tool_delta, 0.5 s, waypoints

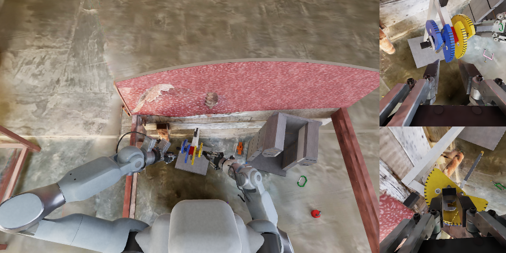R 86 1144 348, -59 59 55, -18 57 -80, 20. L -73 1052 315, 50 82 30, 79 -29 -54, 29. Camera 1549, 0 91 40, 100 0 0

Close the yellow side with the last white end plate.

R505504504511500489480 L500500500500500500501
